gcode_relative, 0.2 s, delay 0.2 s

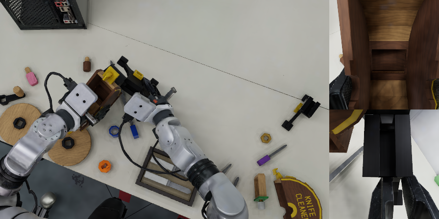R 399 135 100, 64 72 -26, 68 -39 62, 8. L 318 220 115, 79 -20 -57, -37 -91 -18, 62. Camera 105 -38 942, 28 11 -95, 37 -93 0

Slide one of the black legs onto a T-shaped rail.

T1 G91 G1 X-1.0 Y-2.1 Z-0.5 A0.0 B0.0 C0.0 S0.0
T2 G91 G1 X-0.2 Y-0.6 Z0.0 A0.0 B0.0 C0.0 S22.0
